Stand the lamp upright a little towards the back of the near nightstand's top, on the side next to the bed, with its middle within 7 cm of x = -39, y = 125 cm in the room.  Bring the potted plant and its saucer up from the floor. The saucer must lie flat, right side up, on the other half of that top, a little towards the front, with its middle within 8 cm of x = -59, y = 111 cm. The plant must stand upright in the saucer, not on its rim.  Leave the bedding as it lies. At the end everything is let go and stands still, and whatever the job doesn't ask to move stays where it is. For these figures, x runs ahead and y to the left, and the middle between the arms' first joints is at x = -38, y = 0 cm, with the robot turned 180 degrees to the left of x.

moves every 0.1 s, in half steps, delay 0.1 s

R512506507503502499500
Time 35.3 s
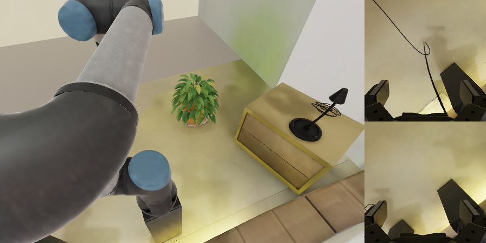C548 R444604394502600498595498470085 L330603344502600502595499470085

R526510516503504497500
R561524536507508492500
R588536550511512489500
R616550566514516486493
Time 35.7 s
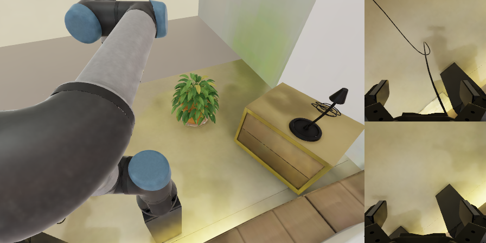C548 R451606398505600502594496467085 L330603344502600502595499470085

R628554570514516486493
R636556571515518484491
R639554568515518484500
R640554564516518485495
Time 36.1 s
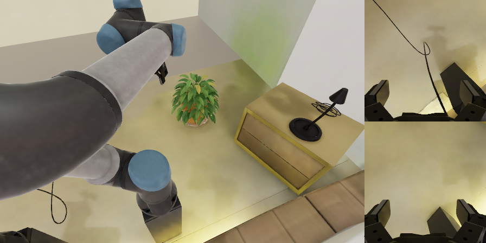C548 R474615412515598511590491456077 L330603344502600502595499470085

R641556562516518485500
R641556556515518484495
R642554554515518484500
R647552547515518484500
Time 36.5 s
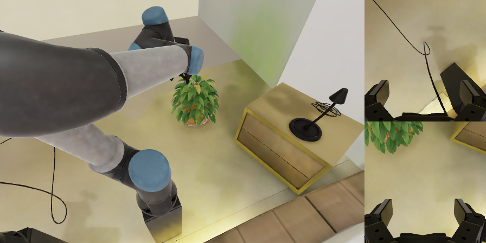C548 R500624424527594520583488445072 L330603344502600502595499470085

R649552542516518485500
R651550531515518484500
R651548525515518484500
R654546516514518486500
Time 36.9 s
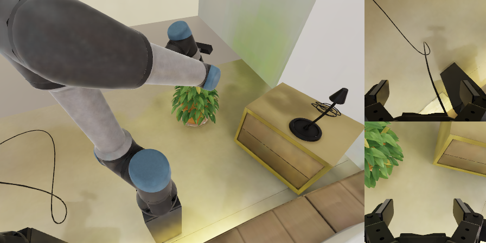C548 R528632432539588526574486435071 L330603344502600502595499470085

R656544506516518487500
R656542495516518487500
R656540489516518487500
R657540480514518486500
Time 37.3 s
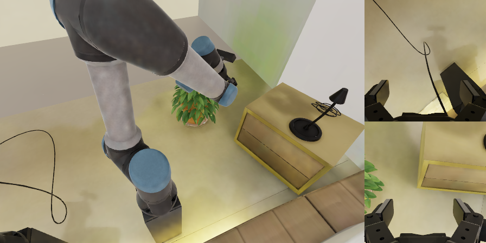C548 R557639434551581530565487425071 L330603344502600502595499470085

R657540474514516486500
R654540466514516486500
R655538465516516487500
R652538461516516487500
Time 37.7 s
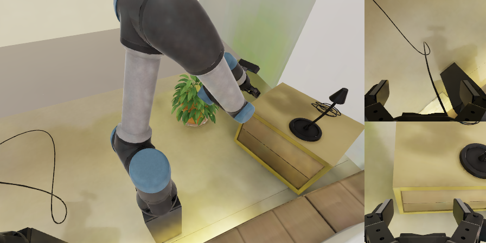C548 R583645430560574532557489418071 L330603344502600502595499470085

R653538458514516486500
R650540454513516488500
R651538452513516488500
R650538450515514489500
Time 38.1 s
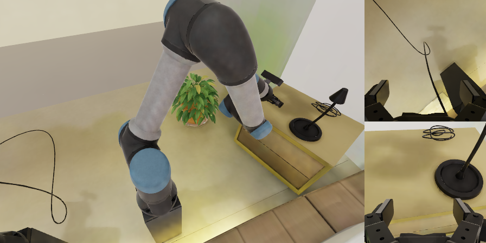C548 R614652422571563532546493411071 L330603344502600502595499470085

R650538448513514488500
R637538449512514490500
R623534452512514490500
R586526464509510493500
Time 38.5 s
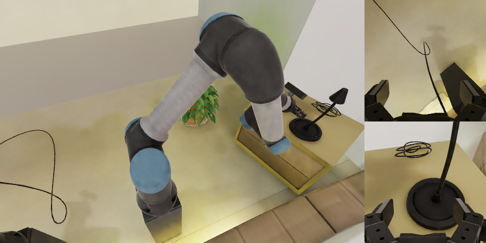C548 R641657413578555530537498407071 L330603344502600502595499470085

R557520474506506496500
R524512488
R509508493
R499504497
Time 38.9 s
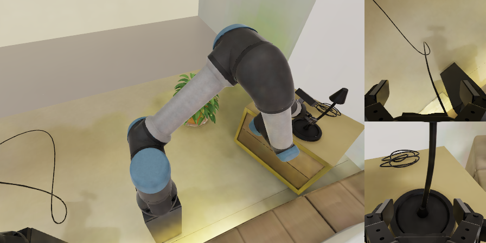C548 R651660409581551529534500406071 L330603344502600502595499470085

R499506497
R499506497
R499506497
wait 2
R508508501502502501494
R518512505504504501494
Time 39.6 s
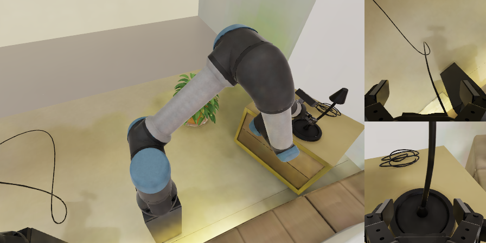C548 R651660409581551529534500406071 L330603344502600502595499470085

R543524510511506504485
R562534513515508506490
R573540517517510506481
R570540518512510507490
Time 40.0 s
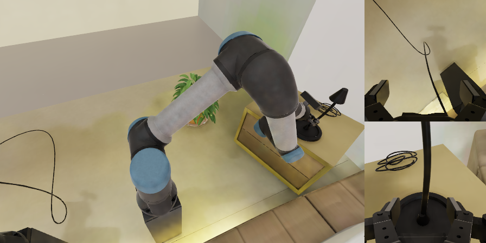C548 R659665411581551529530508405055 L330603344502600502595499470085

R562536517509506505483
R553532518506504502492
R539524515502500501489
R530518511500500500495
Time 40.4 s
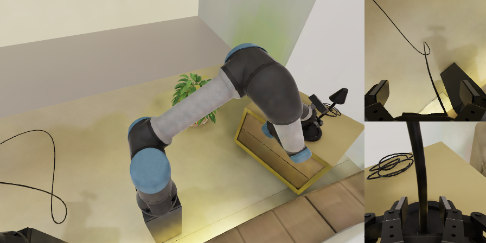C548 R670671413580552529526514404038 L330603344502600502595499470085

R514510508500500500488
R507504505500500500491
R499500502500500500492
hold
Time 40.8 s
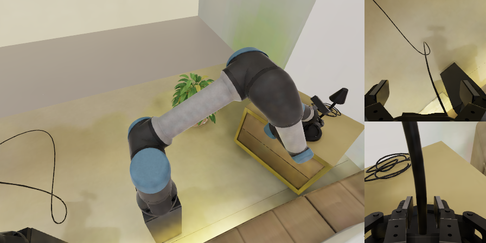C548 R673673414580552529525514404026 L330603344502600502595499470085

hold
R500498504
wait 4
R500500500500500500483
R500500500500500500483
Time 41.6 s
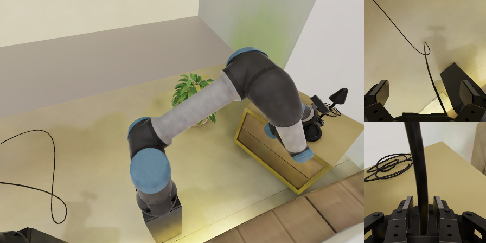C548 R673673415580552529526514404025 L330603344502600502595499470085

R500500500500500500475
R500500500500500500487
R500500500500500500487
R500500500500500500487
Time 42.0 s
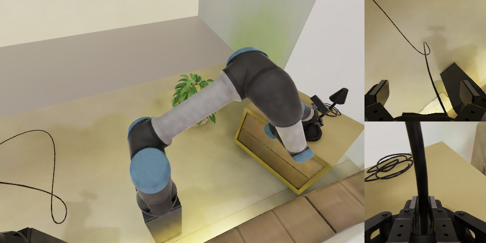C548 R673673415580552529526514404013 L330603344502600502595499470085

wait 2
R500488500
R500478500
R504456500
R510438502
R531440503501496498490
R552452505
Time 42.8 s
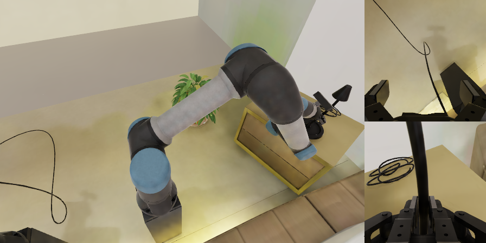C548 R674667415580553529526514404013 L330603344502600502595499470085

R586470505501492496490
R607480506501492498490
R624488506501490498490
R626490507501490498490
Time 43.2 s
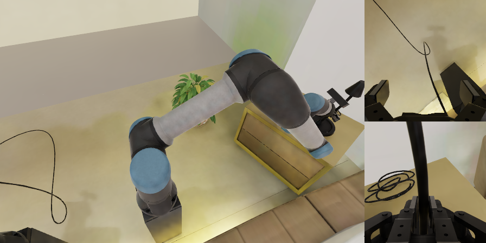C548 R689664417578553533530514406013 L330603344502600502595499470085

R603498505501492496490
R580506503501494498490
R544520497
R526530495
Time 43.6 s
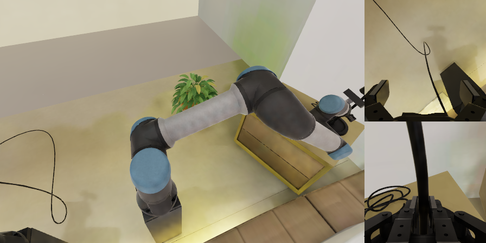C548 R706666418577553537535514407013 L330603344502600502595499470085

R508530495
R508522497
R506512496
R506508496
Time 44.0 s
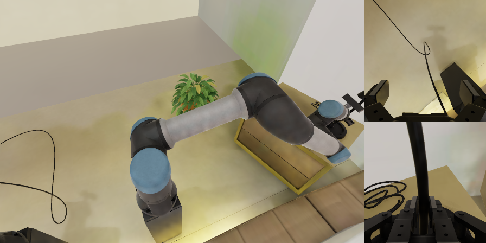C548 R708672418576553537535514407013 L330603344502600502595499470085

R504504495
R502502494
R502502494
R502502494
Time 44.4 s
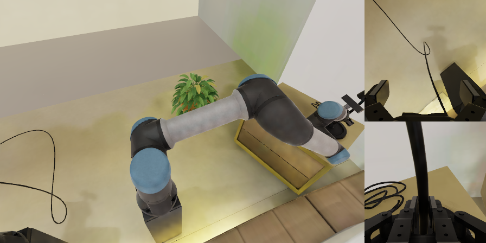C548 R708673418577552537535514408013 L330603344502600502595499470085

R502502494
R502502494
R502502494
R501502496
R501502496
hold
R499502497500500500514
R497500497500500500508
R495498496500500500526
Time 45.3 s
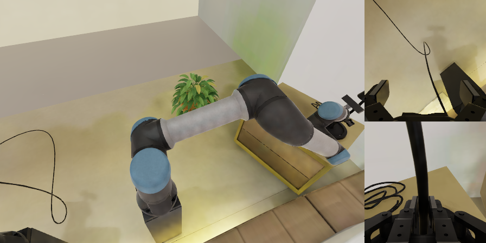C548 R708673418577552537535514408017 L330603344502600502595499470085

R493494495500500500518
R476478489500498500519
R461464483501498498511
R430442469501500498508
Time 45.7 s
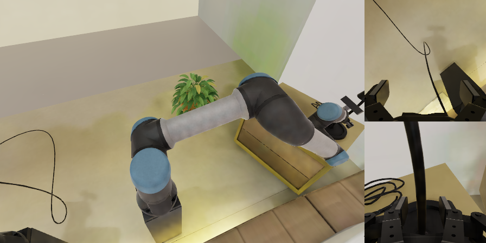C548 R705673416576553537536514408040 L330603344502600502595499470085

R410428462501500498505
R390432473501500503510
R388446492505500504506
R378480529507500509509
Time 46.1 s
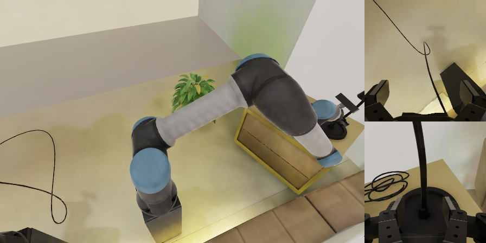C548 R688664410576553537535515408049 L330603344502600502595499470085

R372502556510500514500
R368524583513500518507
R372530590514502518500
R372534595514502518506
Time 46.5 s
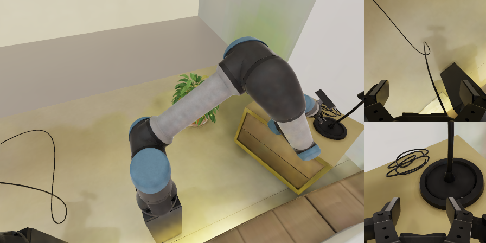C548 R665667419571558540532524409057 L330603344502600502595499470085

R372534595514500520500
R371534592514500520506
R372536590514500520500
R369538587514500520505
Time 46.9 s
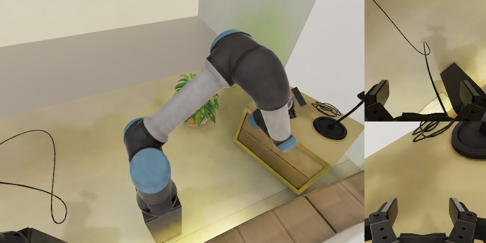C548 R642675435563564545527536411063 L330603344502600502595499470085

R367540584514500520500
R364542581514500520500
R363546579514502520500
R362550572513502522500
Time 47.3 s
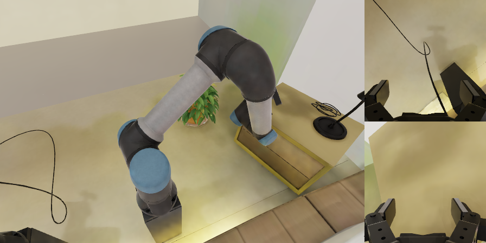C548 R619683450554568550521547414066 L330603344502600502595499470085

R360554569513500522500
R359556562513500522505
R356558559515500523505
R354560552515502523506
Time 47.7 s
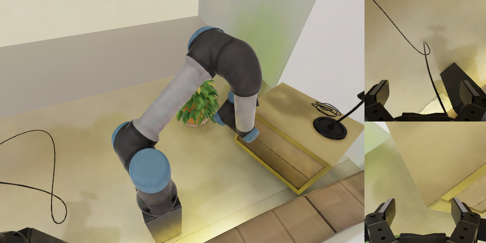C548 R594693461545570555513556418069 L330603344502600502595499470085

R353562549515500523500
R353564545513500522500
R352564540513500522500
R353564538513500522500
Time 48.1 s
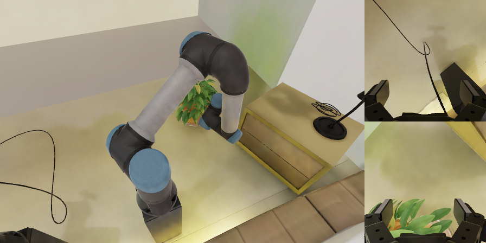C548 R571704469537571560504564423072 L330603344502600502595499470085

R352564536515500523500
R352566534515500523500
R351566533515502523500
R362572536512500519500
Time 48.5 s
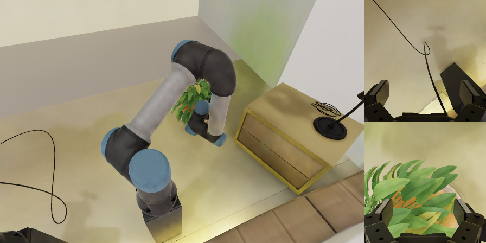C548 R542717475526569567492571430072 L330603344502600502595499470085

R376576540512500519500
R415588545508500514500
R442594546507500509500
R476576536
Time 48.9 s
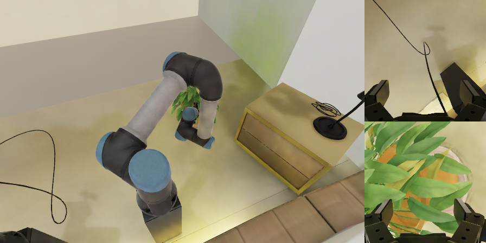C548 R523732482519568571484574434072 L330603344502600502595499470085

R486552525
R495520513
R495506509
R494498504
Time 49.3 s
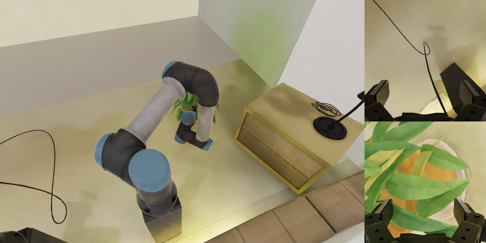C548 R521742486519567572483574435072 L330603344502600502595499470085

R494498504
R494496504
R494496504
R497496503
R499496504
hold
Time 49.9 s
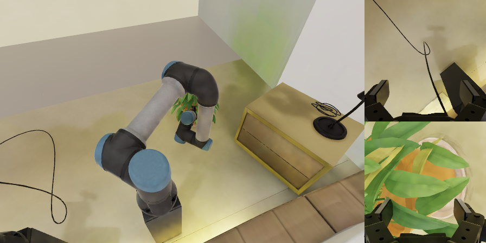C548 R520741486519567572484574435072 L330603344502600502595499470085

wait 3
R497506514
R492514527
R490532554
R489546569499500502500
R497552563
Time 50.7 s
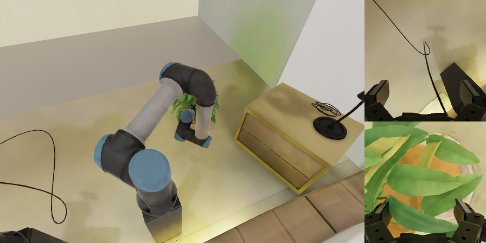C548 R519743491519566572484575436072 L330603344502600502595499470085

R504548546
R506540528
R504532523
R501522509497500501489
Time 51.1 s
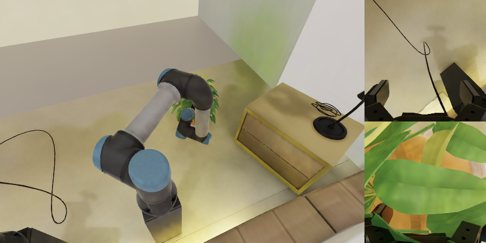C548 R520751503518566573483575436072 L330603344502600502595499470085

R499514502497500501489
R498508495497502501489
R498506495
R498506495
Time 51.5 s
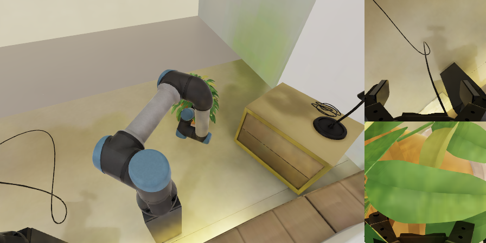C548 R520752504518567572483574435061 L330603344502600502595499470085

R499504497
R499504497
R499504497
hold
hold
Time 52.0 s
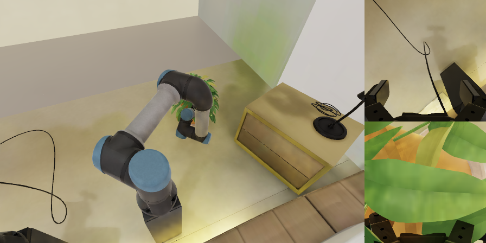C548 R520753503518567572482574435061 L330603344502600502595499470085

R500500500500500500481
R500500500500500500481
R500500500500500500461
R500500500500500500476
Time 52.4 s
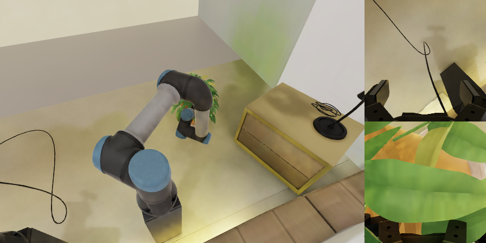C548 R520753503519567572482574435044 L330603344502600502595499470085

R500498500500500500460
R500496500500500500463
R500496500500500500463
R499496502500500500463
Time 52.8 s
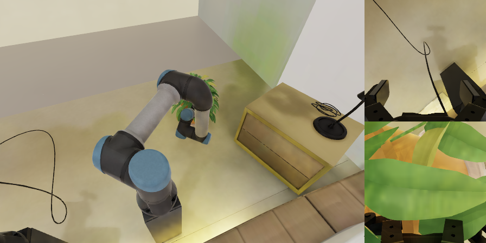C548 R520753503518568571482574435037 L330603344502600502595499470085

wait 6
R501490503
R501482503
R501460503
R503442503503498499465
